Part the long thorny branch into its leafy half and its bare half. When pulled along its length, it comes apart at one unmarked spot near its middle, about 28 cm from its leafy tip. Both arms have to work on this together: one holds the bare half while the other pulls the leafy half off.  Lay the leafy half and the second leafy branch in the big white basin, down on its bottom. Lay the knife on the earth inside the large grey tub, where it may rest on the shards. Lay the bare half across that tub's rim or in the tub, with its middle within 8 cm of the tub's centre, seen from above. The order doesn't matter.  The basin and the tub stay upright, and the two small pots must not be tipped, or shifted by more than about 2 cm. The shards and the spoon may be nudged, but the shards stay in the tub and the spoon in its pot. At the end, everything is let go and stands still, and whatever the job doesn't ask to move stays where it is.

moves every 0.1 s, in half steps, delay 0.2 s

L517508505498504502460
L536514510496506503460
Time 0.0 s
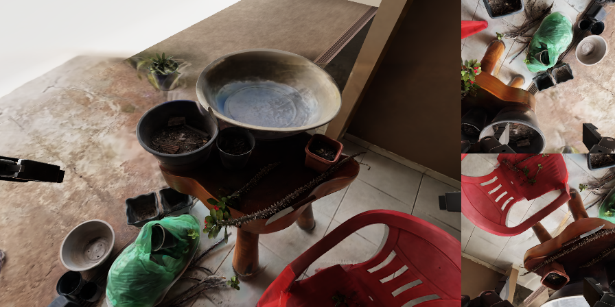C550 R600589304505588548400503506088 L417593318503589546400500507088

L574530520493512507460
L604544529490518510490
L642560537488524512460
L668570545484530515462
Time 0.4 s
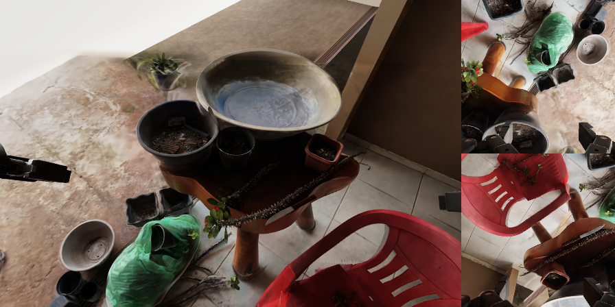C550 R600589304505588548400503506088 L422595319503590544401499510066

L687578550484534515477
L697582552483536517480
L704582555482536515483
L708582554482538515493
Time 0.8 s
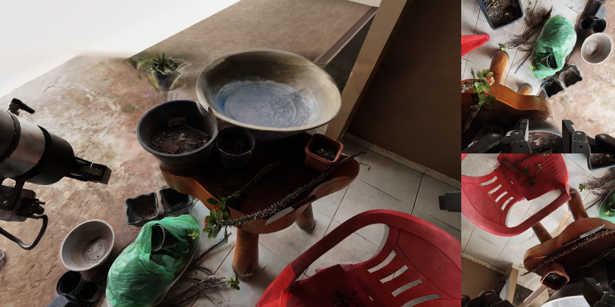C550 R600589304505588548400503506088 L442604325503593538403494523035

L708584554482538515500
L710584554482538513500
L710584554482538513500
L710584554482538511500
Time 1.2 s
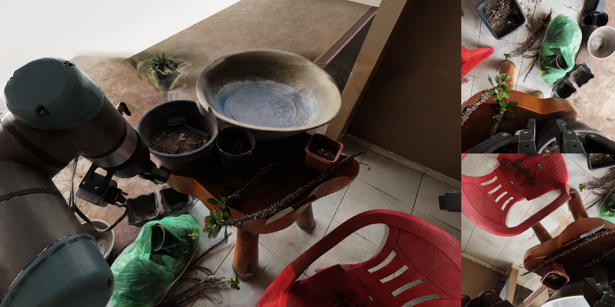C550 R600589304505588548400503506088 L466614332502595530408490538028

L710584554482540511500
L710586556481540509500
L710586556481540509500
L708588556481540509500
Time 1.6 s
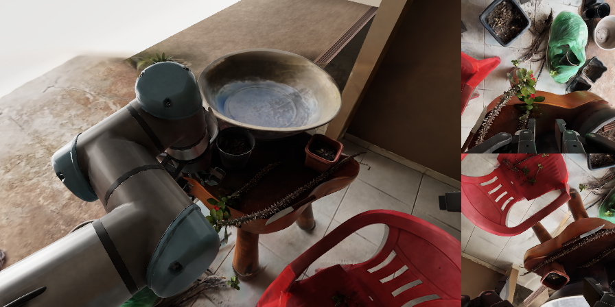C550 R600589304505588548400503506088 L491624338501597522416489553028

L708588554481540507500
L708588554481540507500
L706590554481540505500
L706592554483540505500
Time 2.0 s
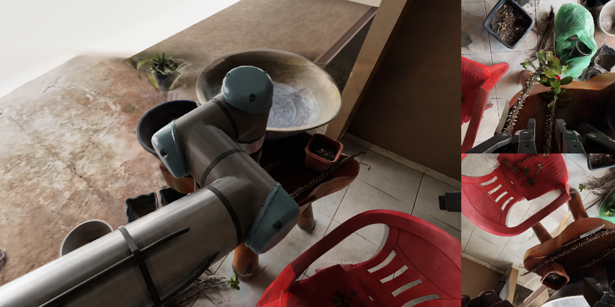C550 R600589304505588548400503506088 L516634345501599514426491567028

L697594552483538505500
L689594549482536503500
L667594543484532503500
L646594538486530502500
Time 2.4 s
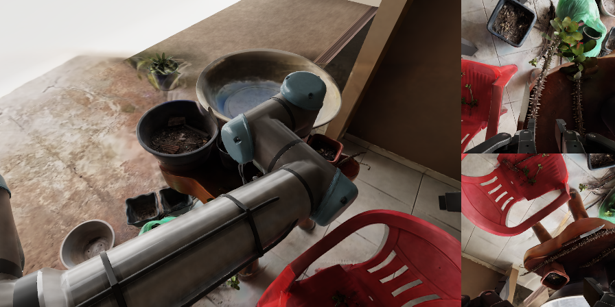C550 R600589304505588548400503506088 L540644352500600507438495579028

L616590529490524502500
L591586521492518501500
L561572514494512501500
L540562507496508501500
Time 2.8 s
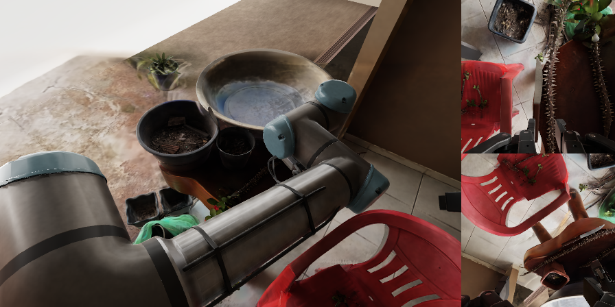C550 R600589304505588548400503506088 L557655356500600501448499585028

L523542504
L513526504
L508514501
L504508501
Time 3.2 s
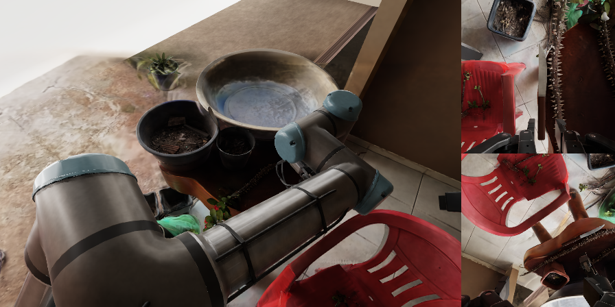C550 R600589304505588548400503506088 L561662357500600500451500587028

L504504501
hold
hold
hold
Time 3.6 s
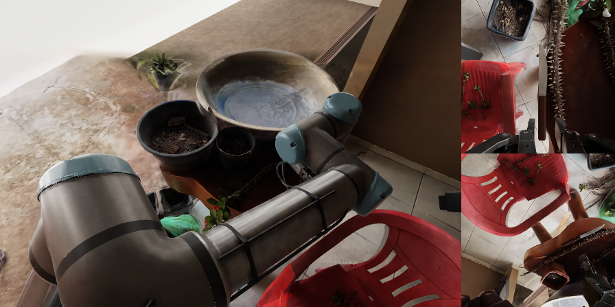C550 R600589304505588548400503506088 L562663357500600500451500587028

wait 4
L498514498
L498530498
L498560498
L498586498
L498602498
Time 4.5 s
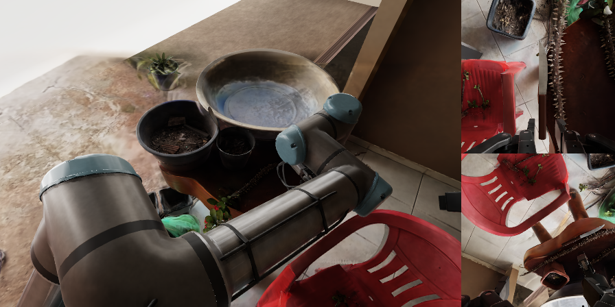C550 R600589304505588548400503506088 L562665357500600500451500587028

L498610498
L498608498
L498602498
L498592498
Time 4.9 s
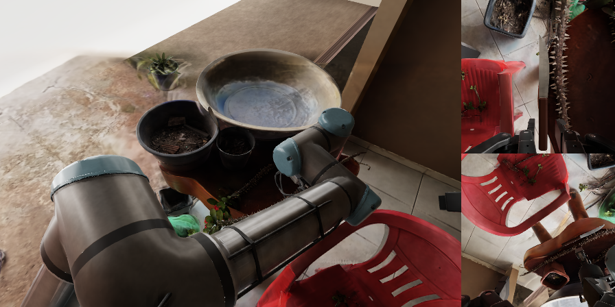C550 R600589304505588548400503506088 L562677357500600500451500587028

L498582498
L498570498
L498560498
L498548498
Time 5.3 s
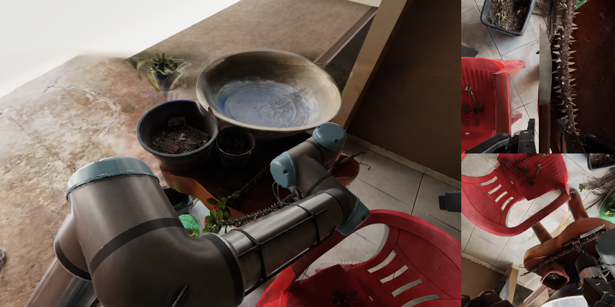C550 R600589304505588548400503506088 L562687357500600500451500587028

L498538498
L498526498
L498516498
L498510498
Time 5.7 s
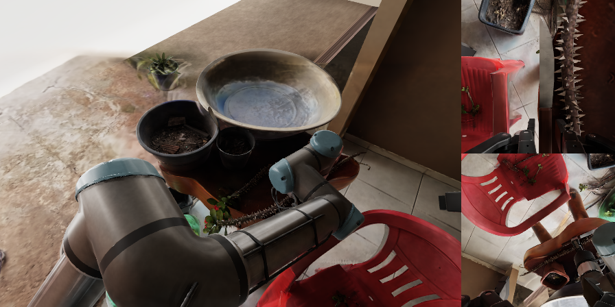C550 R600589304505588548400503506088 L562692357500600500451500587028

L498506500
L498504500
hold
hold
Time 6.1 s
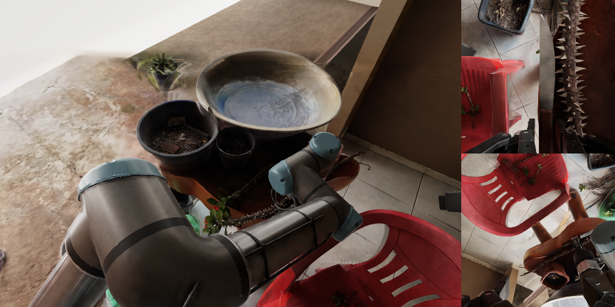C550 R600589304505588548400503506088 L562694357500600500451500587028

hold
hold
L500498500500500500472
L500498500500500500472
L500498500500500500472
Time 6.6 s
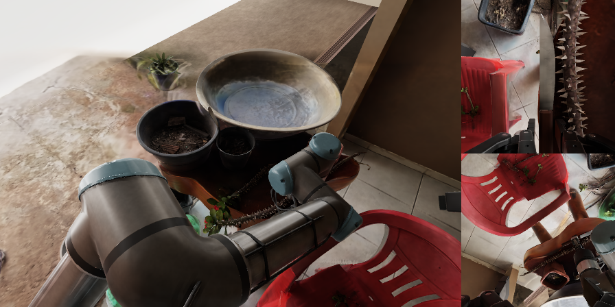C550 R600589304505588548400503506088 L562694357500600500451500587028

hold
L500498500500500500480
L500498500500500500483
L500498500500500500483
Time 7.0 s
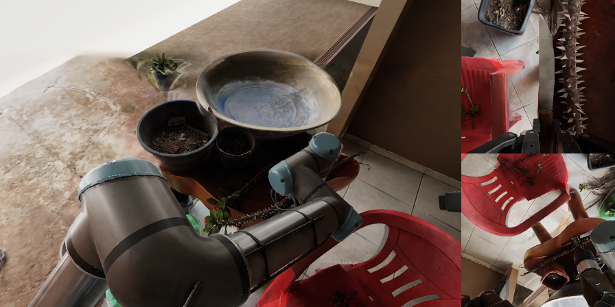C550 R600589304505588548400503506088 L562694357500600500451500587017

L500498500500500500483
R500500500500500500460 L500480502
R500500500500500500460 L498462502
R500500500500500500460 L483424507
L469392511500502500490
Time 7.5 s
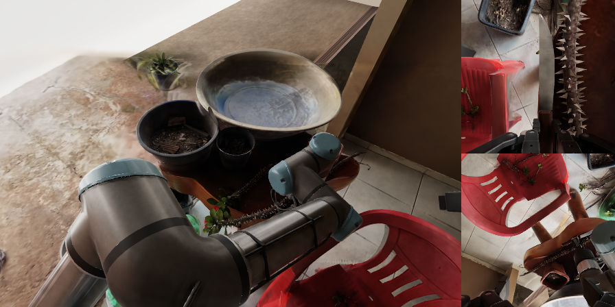C550 R600589304505588548400503506088 L562693357499600499451500587017

R500500500500500500460 L430368520500506502490
R500500500500500500476 L397356526500510502490
R490510510498502502491 L361360532501514504490
R477520522497506507491 L334372536499518504490
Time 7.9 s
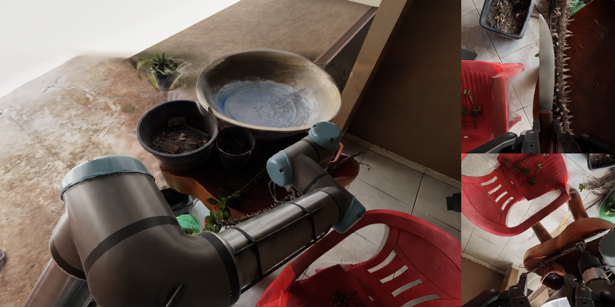C550 R600589304505588548400503506048 L557681359499600499452500588017

R455544544496510511495 L314386542501522504490
R434564564493516517500 L305398545500526502490
R411586586490522522500 L298410550500530502490
R392602603486526527500 L294418555500534502490
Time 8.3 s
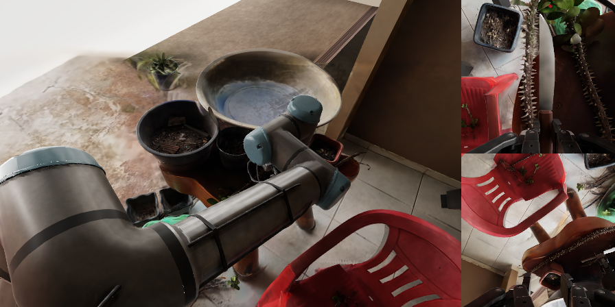C550 R596592307504588547400500509039 L537666363497600499459500591017

R378614616485528529500 L293428561502538500490
R369622624483530529500 L292434568502542500490
R365626626483532529500 L293442573502544500490
R363630627483532529500 L292448580504546499490
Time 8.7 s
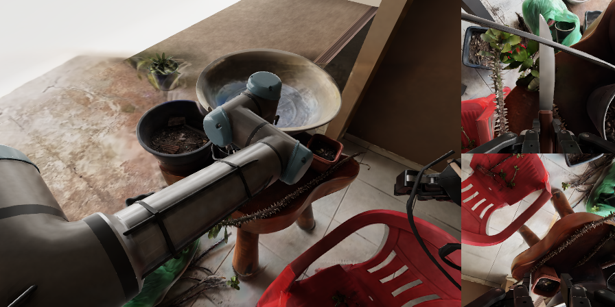C550 R584604320498591542402489519039 L512656370497600500472499596017

R361630627481534530500 L296456589504548499490
R361630627481534530500 L297462597504548499490
R361628627480534528500 L311474617506546499490
R363628627480534528500 L324482635508544497490
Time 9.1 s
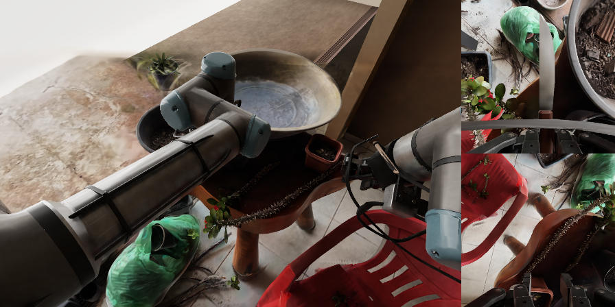C550 R568619335492593535408479534039 L488651380497600501491498600017

R363630627480534526500 L358510658508534497490
R363630627478534526500 L390534677510526496490
R370628621480532524500 L431566668509516494490
R376626616480530524500 L461594655507508495490
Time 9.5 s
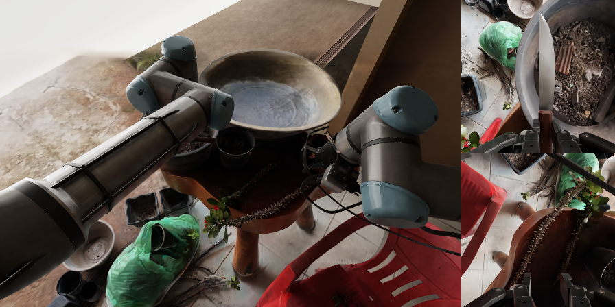C550 R551635351486595529417473548039 L468649397499600504508496600017

R391620602483524519500 L482614619505504495490
R406614589485520517500 L495624588
R425602570490516512500 L500618559
R441592557491512510500 L502610538
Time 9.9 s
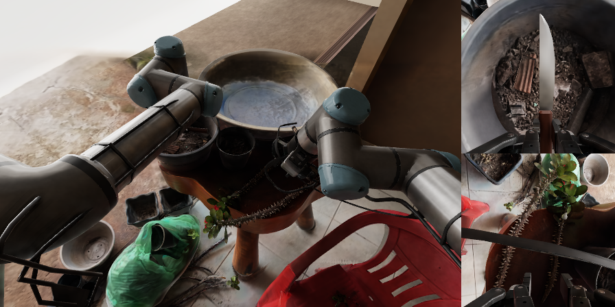C550 R537649364480595523426470560039 L463661414501600507511493599017

R458576540495508505500 L502588524
R470560527496504503500 L502572514
R481542517 L501550506
R490526510 L500532502
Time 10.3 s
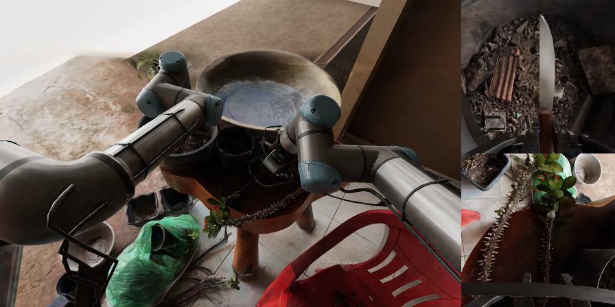C550 R531660370478595521430469564039 L463673418501600508511492599017

R495514507 L500518502
R497506505 L500510500
R498504502 L500506500
L500506500
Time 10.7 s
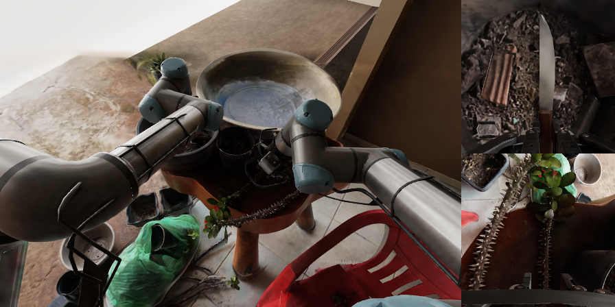C550 R529663371478595521430469564039 L463676419501600508511492599017

L500504500
hold
hold
hold
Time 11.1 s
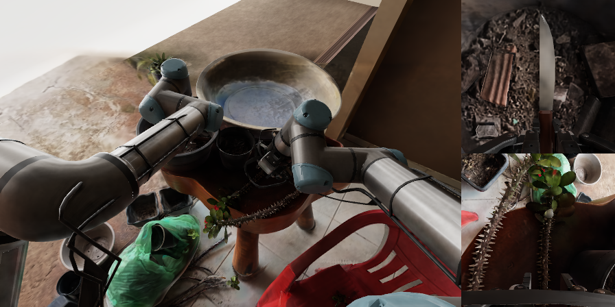C550 R529663372478595521430470564039 L463677419501600508512492599017

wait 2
R496508503 L500498500502500500515
R493518505500502500500 L500498500502500500515
R488538510 L500498500502500500515
R484554515500504500500 L500496502502500500515
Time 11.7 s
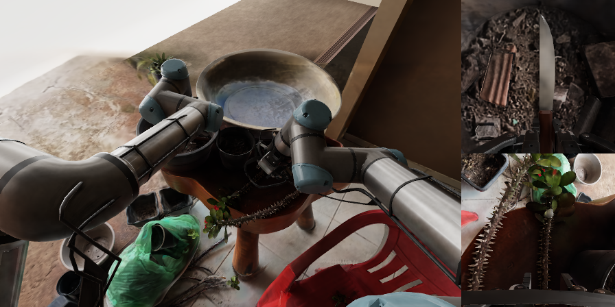C550 R529663372478595521430469564039 L463677419502600508512492599017

R481570517 L500476502502500500515
R477582518 L502460502
R477588518 L502424500
R477592518 L502390500
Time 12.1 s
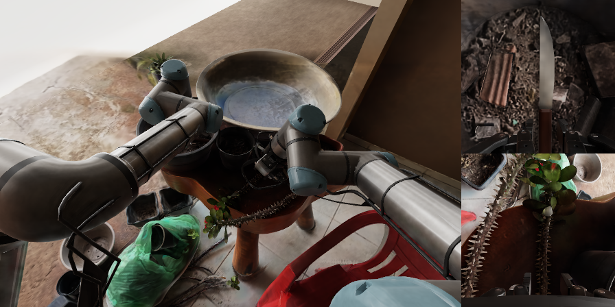C550 R527670374478595521431469565039 L463676419502600509512491599032

R479588518 L499358492500496500500
R480582515 L497336484
R482574515 L490342455502488502500
R484564513 L484352430504482501500
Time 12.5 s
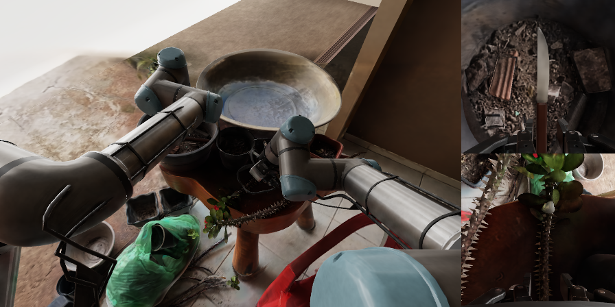C550 R524680376478595521431469566039 L463663418502600509511491599032

R486554513 L479378410506476501500
R488546510 L476402396506472501500
R491538510 L478428406506474499500
R493532507 L482446418506478499500
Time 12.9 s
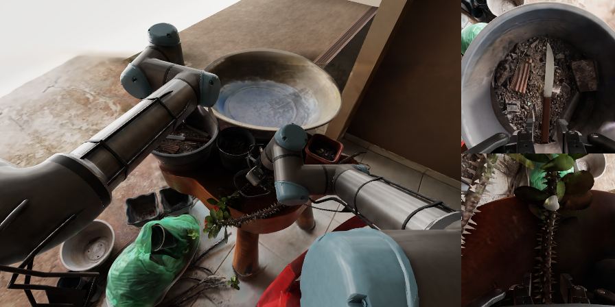C550 R522687378478595521431469566039 L461645410500599511503489599032

R495522505 L486464443504486499500
R496514503 L492480465502490500500
R498508502 L497490480
R498504500 L498496490
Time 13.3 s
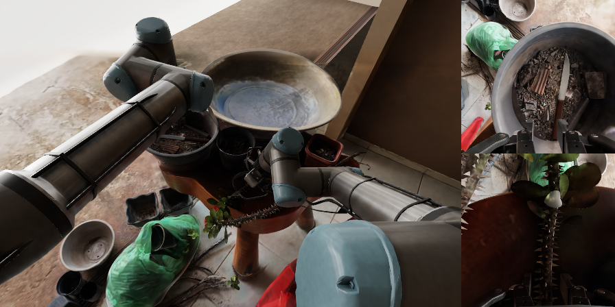C550 R522691378478595521431469566039 L459639401500599513495487599032

L499498496
hold
hold
hold
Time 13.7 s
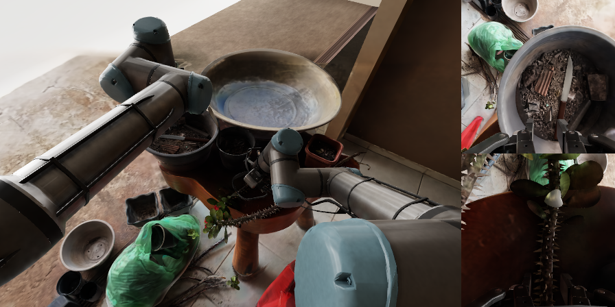C550 R521691378478595521431469566039 L459639400500599513494487599032

hold
R500498500500502500461
R500498500500502500461
R500498500500502500461
hold
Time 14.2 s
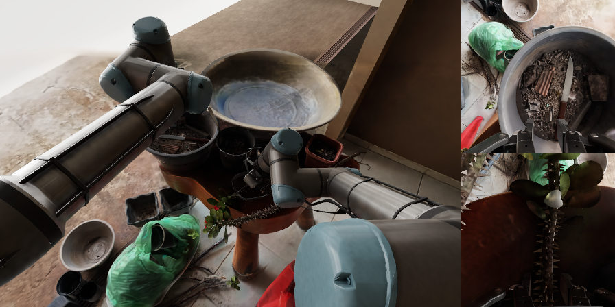C550 R521691378478595521431470566039 L459639400499599513493487599032

R500498500500500500471
R500498500500500500478
R500498500500500500478
R500498500500500500478
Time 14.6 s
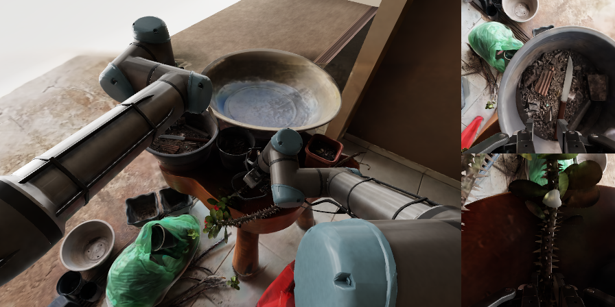C550 R521691378478595521432470566022 L459639400499599513494487599032

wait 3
R506484497
R509466494
R519426493502506500490
R527394491502510500490
R538354500504522499490
R546326510508532499490
R557310535510542500490
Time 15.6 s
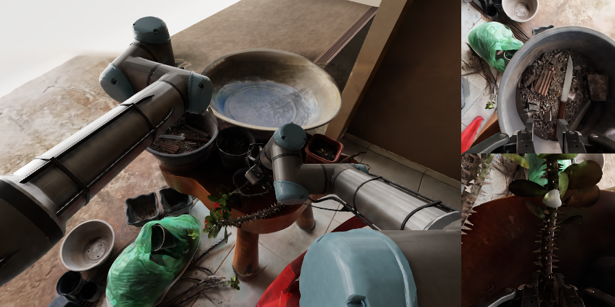C550 R523681378479595523433469568022 L459639400500599513494487599032

R562302556512552500490
R570316590511558504490
R577330617511560506490
R578360647510560509490
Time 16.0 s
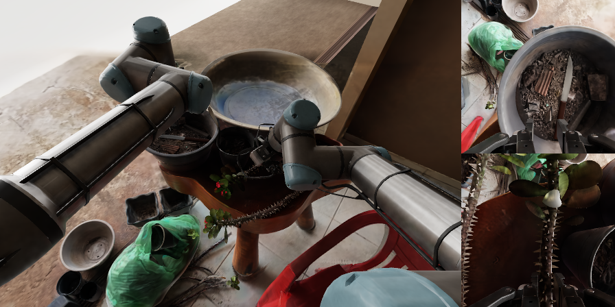C550 R530659382484594530446466577022 L459639400500599513494487599032

R578386671508558509490
R567428692504554510490
R555458708504552510490
R536498713503550508490
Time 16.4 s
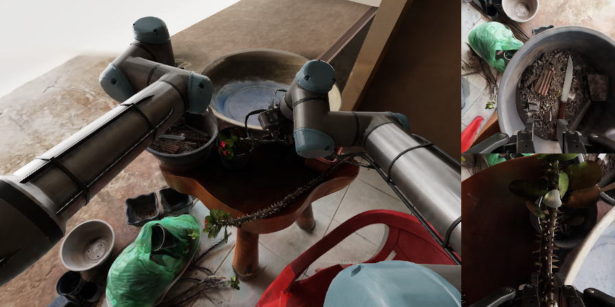C550 R538642400489592537468462587022 L459639400500599513494487599032

R520530716503550508490
R504570706503550508490
R489598697503550508490
R477628678503550508490
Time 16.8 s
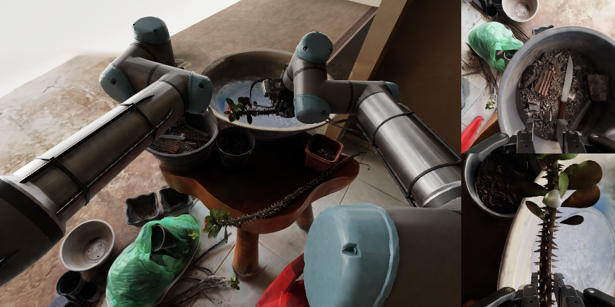C550 R543641426494591540488460591022 L459639400500599513494487599032

R471650663505550507490
R470662637505544507490
R473668616505538505490
R477662591503530506490
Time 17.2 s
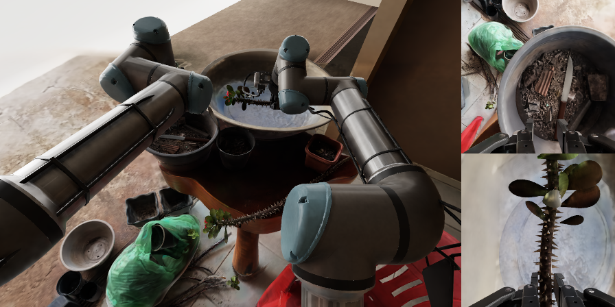C550 R540656448500591542508458590022 L459639400500599513494487599032

R482652572503524504490
R486634551503516504490
R492618538500512502490
R494596525500506502490
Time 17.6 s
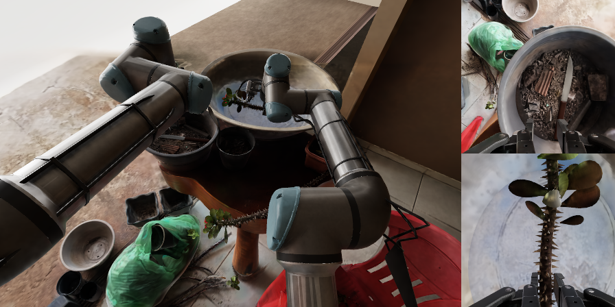C550 R537674459503590544520457588022 L459639400500599513494487599032

R497576519
R498554511
R499536506
R500524502
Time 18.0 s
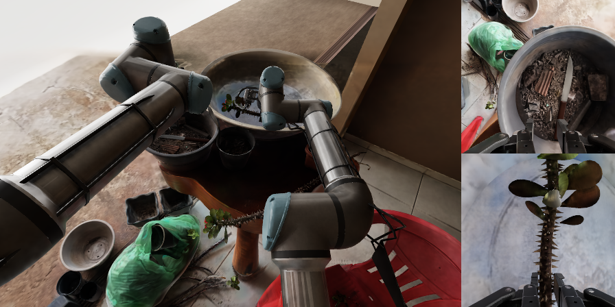C550 R537684462504590544522456587022 L459639400500599513494487599032

R500516502
R500512500
R500510500
R500508500
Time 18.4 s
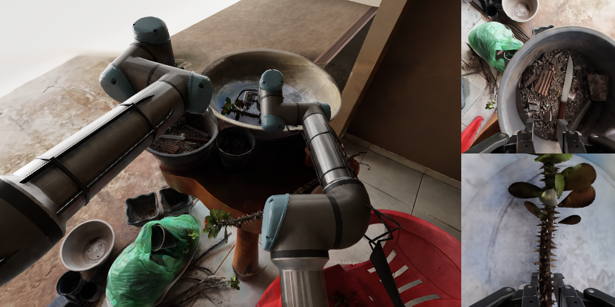C550 R537686462504590544522456587022 L459639400500599513494487599032

R502506500
R502504500
hold
hold
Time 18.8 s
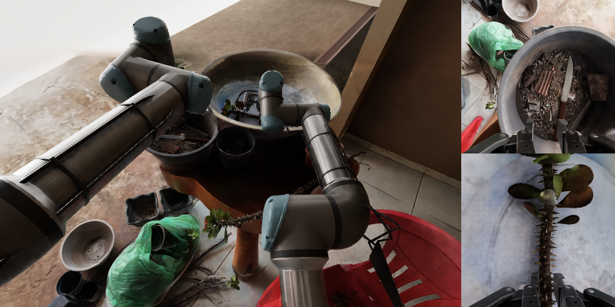C550 R537687462504590544522457587022 L459639400499599513494487599032

hold
R500498500500500500515 L500500500500500500514
R500498500500500500515 L500500500500500500514
R502496500500500500515 L500500500500500500514
R502496500500500500515 L500500500500500500514
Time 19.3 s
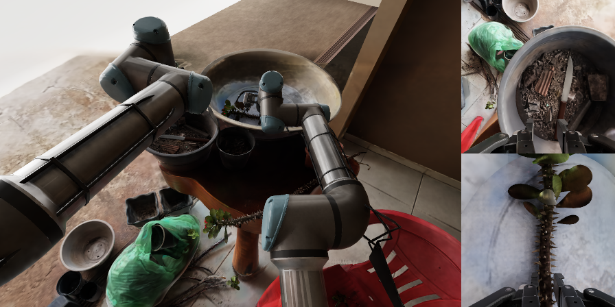C550 R537687462503590544522457587022 L459639400499599513494487599032

R501484496500500500515 L500500500500500500508
R499470494
R498440486
R496416478
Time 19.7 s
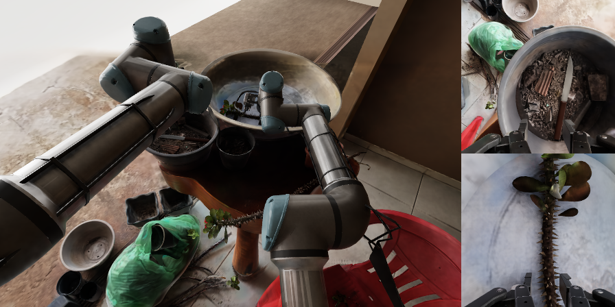C550 R537687462504590544522457587037 L459639400499599513494487599046

R500386464500498498500
R503360449497496496500
R516344424495488495500 L514502487
R528336402491482493500 L529506477500498500500
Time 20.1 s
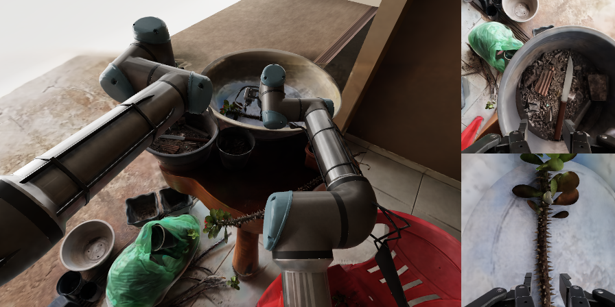C550 R537677459504590543522457588037 L459639400499599513494487599046

R546344377486472490500 L559512452500492500500
R559356356482464489500 L584516431500488498500
R570378338480456487500 L614524406500484498500
R578398325477452486500 L637528388497482496500
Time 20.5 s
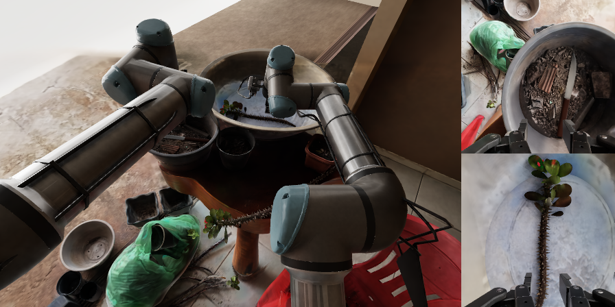C550 R541658447503592540513460591037 L463639396499599513492487599046

R582424314477450486500 L653532375497480496500
R587446307479448485500 L662534365497478496500
R586474301480446487500 L667534362497476496500
R588494299482446489500 L669536360498476498500
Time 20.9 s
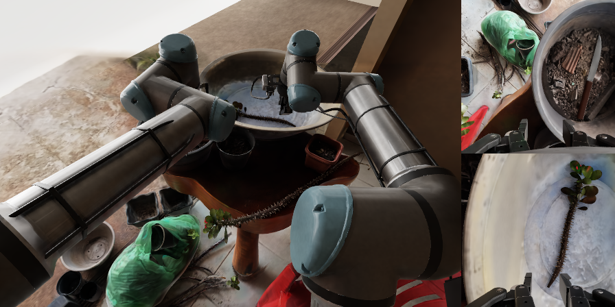C550 R551646426502595531492469595037 L480643383500599512484488598046

R586514299482446491500 L669536358498476498500
R584528299484448491500 L669538358498476498500
R579540310487450492500 L663540363498478498500
R575548319487454494500 L657542370497478496500
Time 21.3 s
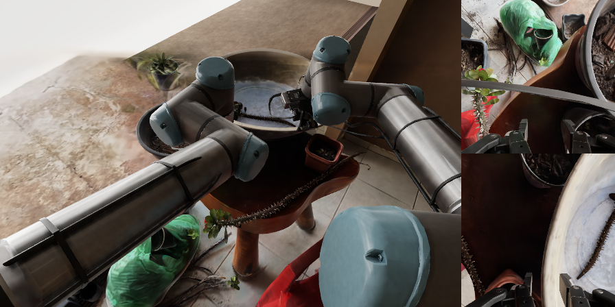C550 R561646402500597523470478593037 L500647366500599511474490596046

R565556343489458494500 L639548385498480498500
R558562362491464495500 L623554400498482498500
R543566395493472497500 L596562423498486498500
R534570423495478497500 L574572443498490498500
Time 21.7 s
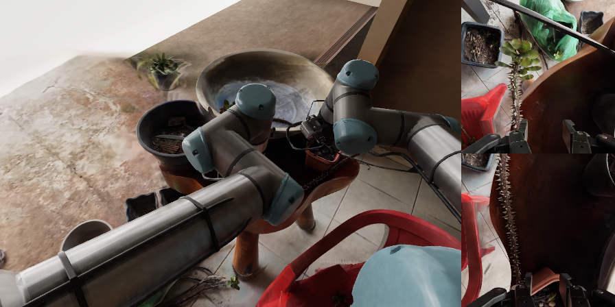C550 R570652381499598518453484587037 L518652351500600510466491593046

R520562452496486499500 L549566463500494500500
R514554473498490498500 L529560479
R506536487 L516544489
R503522495 L508528497
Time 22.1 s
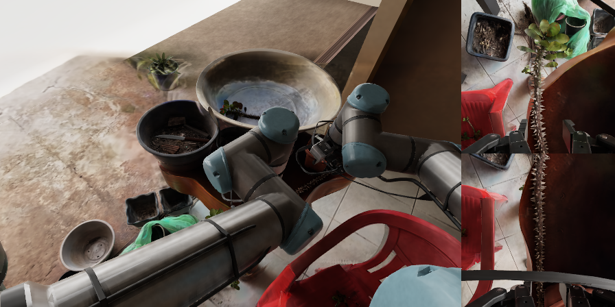C550 R574660372498599515445486583037 L527659345500600509462491592046

R502514498 L504518499
R500508500 L502510500
R500504500 L500508500
L500506500
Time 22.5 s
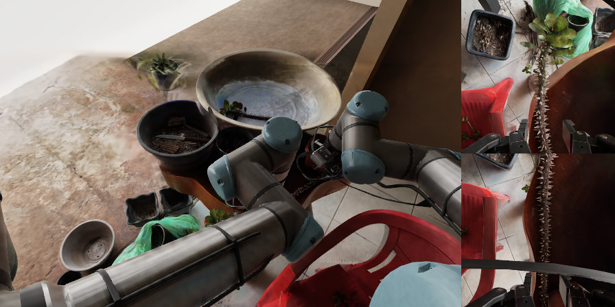C550 R574663371498599515444486582037 L528662344500600510462491592046

L500504500
hold
hold
hold
